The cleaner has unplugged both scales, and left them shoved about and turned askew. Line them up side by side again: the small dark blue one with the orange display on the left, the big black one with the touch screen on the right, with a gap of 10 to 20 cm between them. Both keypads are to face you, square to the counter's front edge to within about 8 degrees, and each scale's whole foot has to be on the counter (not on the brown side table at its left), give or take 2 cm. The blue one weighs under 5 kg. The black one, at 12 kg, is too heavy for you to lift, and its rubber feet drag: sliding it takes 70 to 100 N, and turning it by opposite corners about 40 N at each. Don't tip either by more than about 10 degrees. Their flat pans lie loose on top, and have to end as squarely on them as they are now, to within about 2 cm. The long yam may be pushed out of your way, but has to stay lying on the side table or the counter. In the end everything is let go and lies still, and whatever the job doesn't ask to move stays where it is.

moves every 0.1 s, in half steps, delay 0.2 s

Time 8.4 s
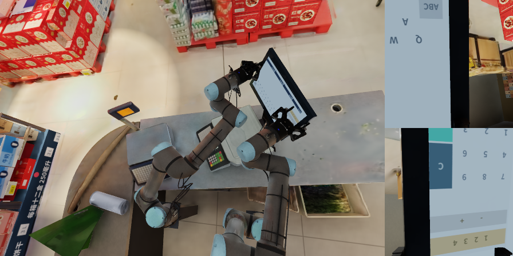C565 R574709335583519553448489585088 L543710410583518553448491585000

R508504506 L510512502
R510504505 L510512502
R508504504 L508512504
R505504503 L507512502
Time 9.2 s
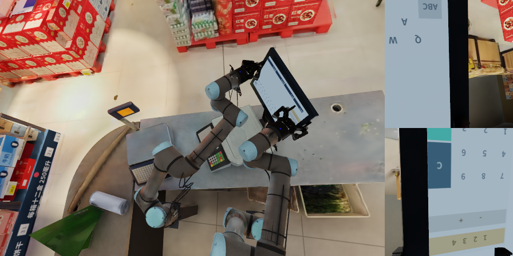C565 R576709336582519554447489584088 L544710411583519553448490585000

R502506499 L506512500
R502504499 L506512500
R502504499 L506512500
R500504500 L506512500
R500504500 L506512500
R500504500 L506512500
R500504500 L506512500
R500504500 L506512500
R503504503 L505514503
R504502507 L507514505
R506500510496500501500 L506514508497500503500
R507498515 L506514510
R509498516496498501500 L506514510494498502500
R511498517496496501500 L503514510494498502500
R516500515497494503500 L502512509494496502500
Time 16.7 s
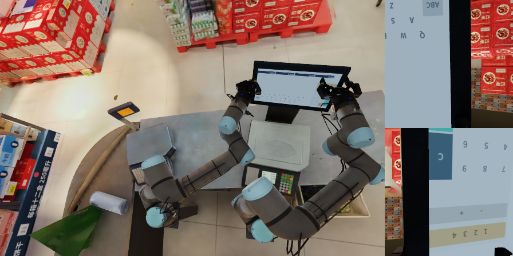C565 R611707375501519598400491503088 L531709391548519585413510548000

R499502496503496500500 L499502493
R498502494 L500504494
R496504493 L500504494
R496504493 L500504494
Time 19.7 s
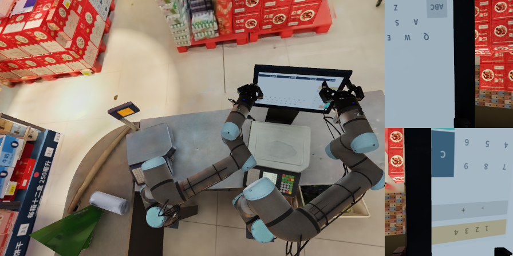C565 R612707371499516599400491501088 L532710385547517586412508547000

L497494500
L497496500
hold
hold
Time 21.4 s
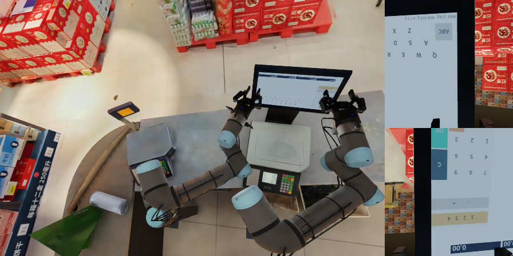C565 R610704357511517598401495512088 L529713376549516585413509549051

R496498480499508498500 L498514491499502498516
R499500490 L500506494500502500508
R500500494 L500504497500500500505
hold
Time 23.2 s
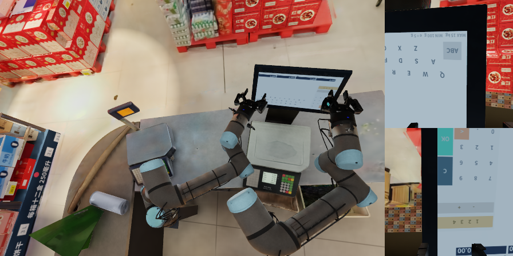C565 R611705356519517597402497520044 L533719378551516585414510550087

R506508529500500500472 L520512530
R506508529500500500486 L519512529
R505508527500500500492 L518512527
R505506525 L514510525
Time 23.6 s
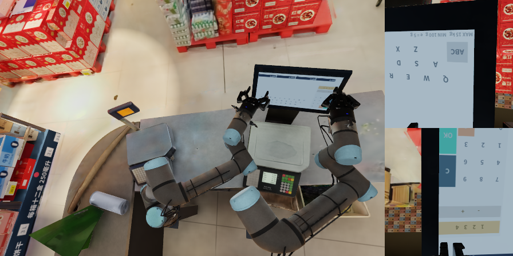C565 R612707360519518596402498520006 L537720381551516585414510550087

R504506520 L511508522
R503504516 L508506519
R503502513 L506506516
R505502512 L504506515
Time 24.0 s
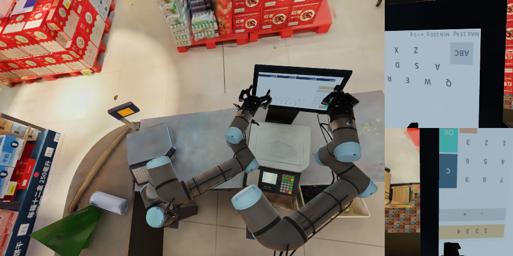C565 R613708362520518596402498520001 L539721383551516585414510550087

R506502510 L503506513
R506502510 L502504514
R508500509 L502504514
R506500508 L500502516498502501500
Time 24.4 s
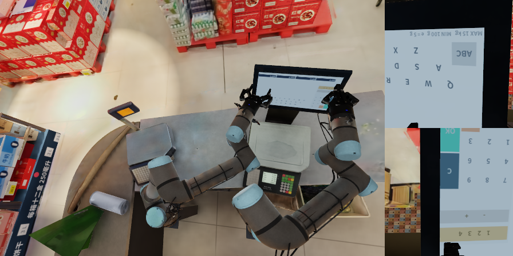C565 R614708364520518596402498520001 L540722384551516585414510550087

R506498508 L500502516
R508500509 L499502517
R506502510 L499502517
R508502512498500501500 L499502517
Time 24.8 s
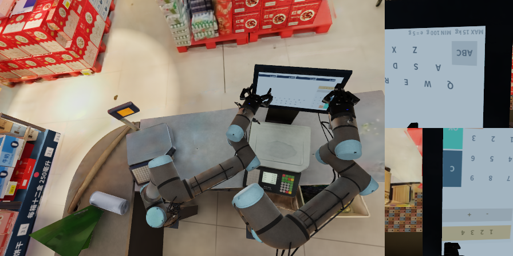C565 R614708364520517596402498520000 L541722385551516584414510550087

R506502513 L499502517497500500500
R505504512 L499502517
R503506513496502501500 L497502518
R504506515 L496504519
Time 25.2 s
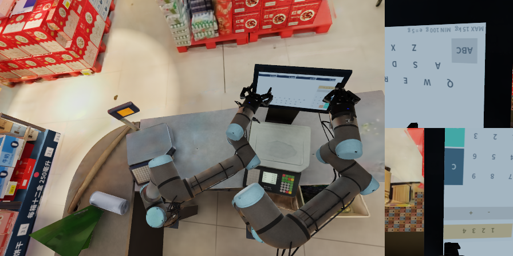C565 R615707365520517597402498520000 L541722386552516584415510551088

R506506516 L497504521497500500500
R504506515 L497504521
R506506516 L497506524497500503500
R506506516 L497506524
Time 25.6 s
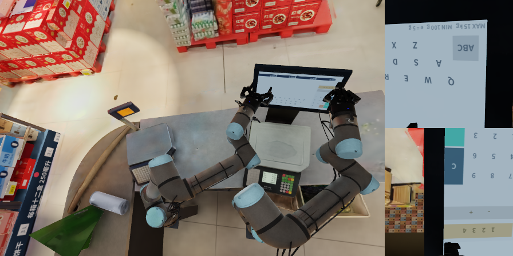C565 R615707365520518596402498521000 L541721387552516584415510551088

R504506515 L498506523
R506506516497502503500 L495506522
R506506516 L497508521498500501500
R506506516 L495508522
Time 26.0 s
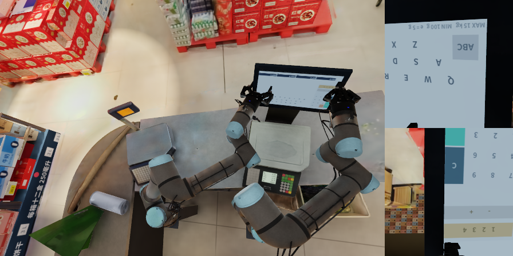C565 R615707366521518596402498521000 L542721388553517583415510552088

R506506516 L496508519
R505508512 L497508518497500500500
R505508512 L499508517
R503508510 L500506516
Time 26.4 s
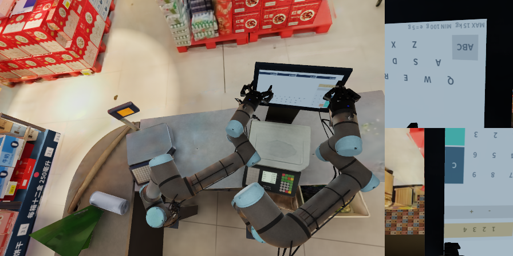C565 R615707367521519596402498522000 L542721389553517583415511552088

R505508509 L499506514
R505508509496500501500 L499506514497500503500
R505508509 L499506514
R504508507 L499508514
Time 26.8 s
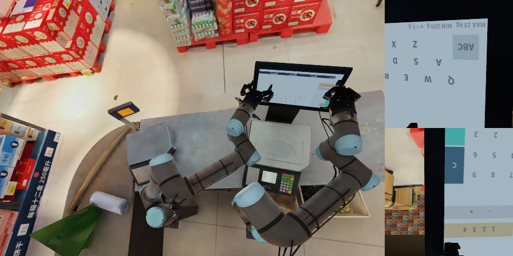C565 R616707368521519596402498522000 L542721390553518583415511552088

R504508507 L498508513
R502508506 L498508513
R502508506 L496508511
R502508506 L496508511
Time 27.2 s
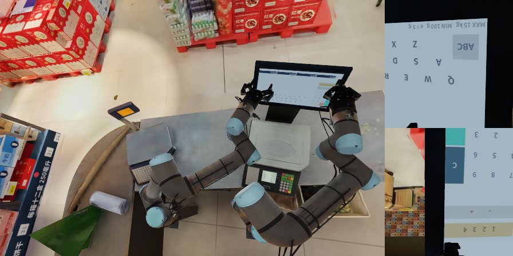C565 R616707368521520596402498522000 L543721391554519582416511552088

R501508504 L496508508
R503508503 L496508508
R503508503 L496508508
R503508503 L495508510
R503508503 L495508510
R503508503 L495508510
R503508503 L495508510
R503508503 L495508510
R503508503 L495508510
R503508503 L495508510
R504508505 L498506510
R508506506500502503500 L501506510
R511508507 L503504513498500501500
R514506507 L506504513
R514506507498504504500 L507504515498502504500
R512506505 L509504516
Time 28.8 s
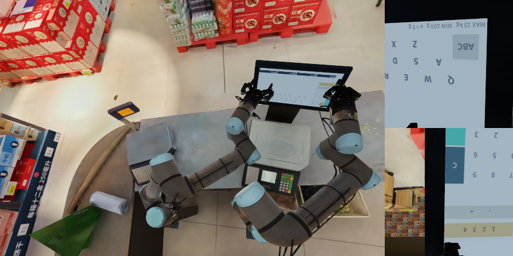C565 R616707368521520596403498522000 L543721391554519582416511553088

R511506504497506503500 L508506519498506504500
R508506504497506503500 L507506523498506504500
R505506503497508503500 L506508526498508501500
R503506503497510503500 L507508533498512501500
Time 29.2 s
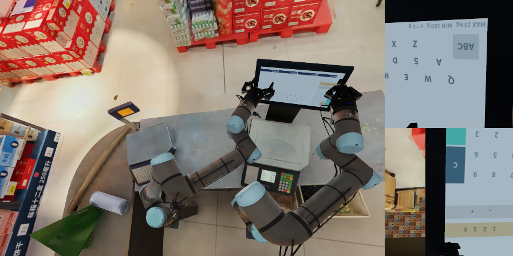C565 R617707369523521595403497524000 L544720392554520582416511553088

R500506500498512501500 L507510536498514501500
R500506497500512503500 L508510535498514501500
R498508494500512503500 L507510533498514501500
R498510494500514503500 L509510532498514501500
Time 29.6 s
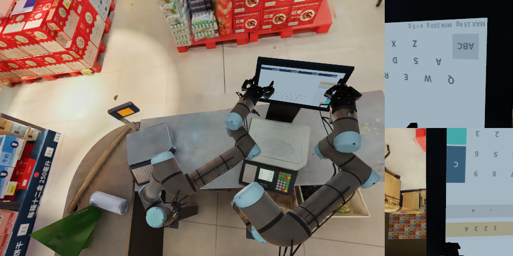C565 R618707369526522594404497527000 L545720395558520579418511557088

R495510491498516501500 L509510529498514501500
R495512488501518502500 L509510526500514503500
R494512487501522502500 L509510526501514502500
R491512486501518502500 L509512529501516502500
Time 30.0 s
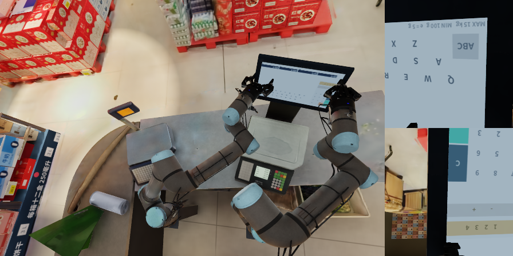C565 R617706368528521594405496530000 L546720398562520576422511561088

R491512486501518502500 L513512534501520502500
R489514483501522502500 L512514532501520502500
R489516481501524502500 L510514528498518501500
R488518479501528502500 L511512525498516501500
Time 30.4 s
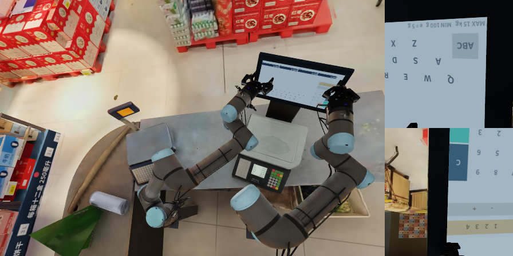C565 R616706367531521593406496533000 L547720400566519573425510565088

R487516482501524502500 L512514524498516501500
R489518481501524502500 L511512522500516500500
R486518480501522502500 L510514521500516500500
R483518477501524502500 L512514521501518502500
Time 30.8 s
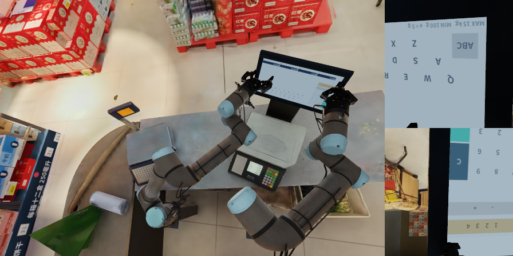C565 R615706365537520591408496538000 L548720403570519569429510570088

R486516483501518502500 L508516519501514502500
R488514489501512502500 L507518520500514500500
R489510493501508502500 L507520520500516500500
R493510495498506501500 L511520519500518500500
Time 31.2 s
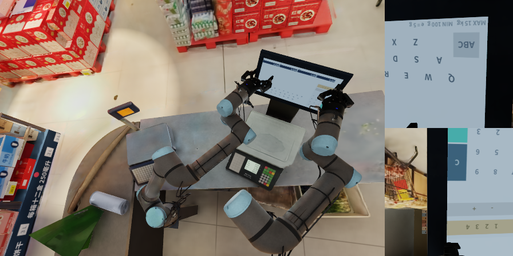C565 R613706362545519587411496546000 L547720403571518568430510571088

R492508496 L507522518500516500500
R490506495500504500500 L506522516502516499500
R492506496 L507522515502516499500
R493504498 L503522510502512499500
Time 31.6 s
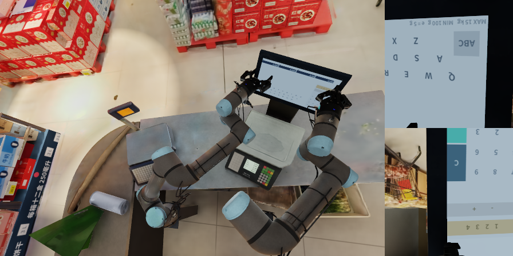C565 R612707361547519586412496548000 L547720404572518567431510572088

R495504497 L501520504500508500500
R495506497 L498520501
R495506497 L497522500
R493504498502502499500 L497522500
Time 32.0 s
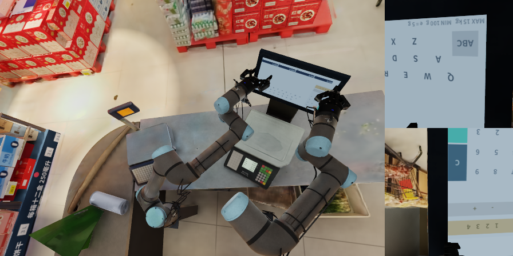C565 R611706361547518586413496549000 L547720405576517563435510575088

R493504498 L496522498
R492500499 L497520500500504500500
R492498499 L494514500
R492494499 L494510500
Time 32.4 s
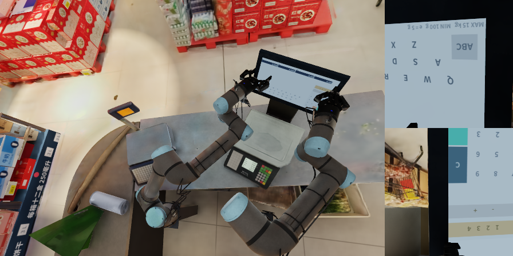C565 R611707360548518586413496549000 L547721404577516562436510576088

R492494499 L493508501
R493494498 L493504501
R493494498500498497500 L493500501
R493494498 L493498501502500499500
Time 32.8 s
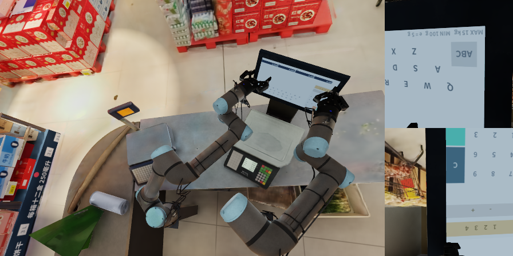C565 R610707360548518586413496550000 L547723404577516562437510577088

R493496495 L492496499
R495494497 L492494499
R497496497 L493492501
R496496498 L493494501
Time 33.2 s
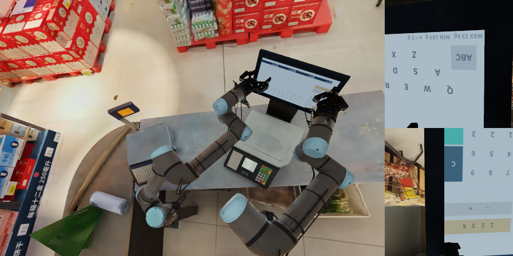C565 R609706360548517586413496549000 L546723404577516562437510577087

R497496500 L494494502
L494496502
R500500500 L500500500
hold
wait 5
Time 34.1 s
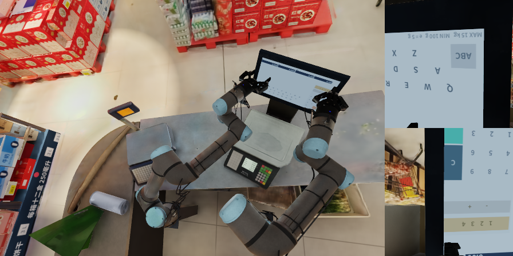C565 R609706359548517586413497549000 L546723403577515562437509577087

hold
R492496488500500500540 L480492483
R484490475500500500540 L459482464
R480488467500496503540 L450454456498496504500
R479486463498492504540 L446428452495494507500
R486494468496480508540 L450410453493490511500
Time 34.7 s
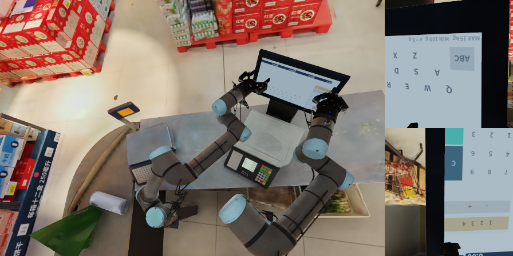C565 R608705358548517586413497549006 L544722402577515562436509577087

R494500474495470512540 L454400455492488512500
R499504480494468515540 L459404461492488512500
R501506483494466515540 L465412464493490511500
R502500487496476511540 L475436474495492507500
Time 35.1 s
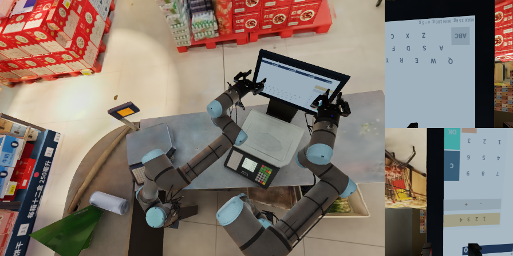C565 R607705354541519589410495543044 L538713397574520564433509574087

R501498492498484507528 L484454482497496505500
R500496494498490504514 L491472489
R500496497500496503508 L496484493
R499496498 L499488496
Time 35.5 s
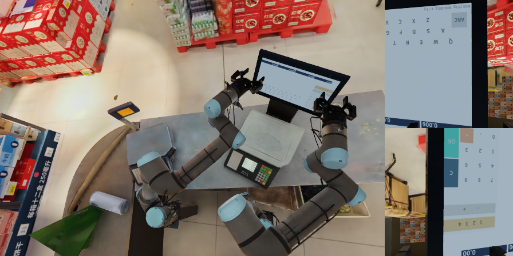C565 R607706353530523593406491533082 L534705394571524566430508571087

R499496498 L499492496
R499496498 L500492497
L500496497
hold
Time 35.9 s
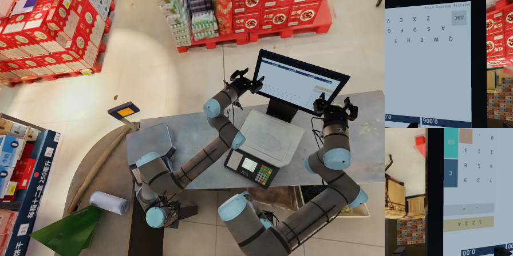C565 R607705353528524593406490531088 L534704393570525566430508571087

hold
hold
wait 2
R502504512 L505508509500500500460
R502508524 L510514518500498500460
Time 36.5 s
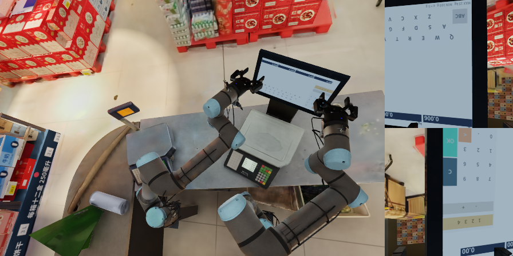C565 R607705352528523593406490532088 L534703393571525566430508571087

R504512536 L515520527500498500460
R505514543 L517524535
R505516546 L515526540500498500460
R503516547 L515526542501498502460
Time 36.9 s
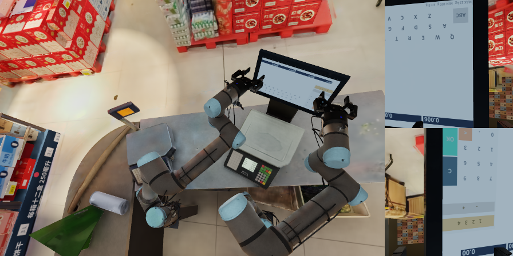C565 R607706354529523593406490532088 L535704394571524566430508571071

R504516549 L513528544501498502460
R503516547 L515528542501498502460
R505516546 L515526540500498500460
R505514543 L514526538498498501469
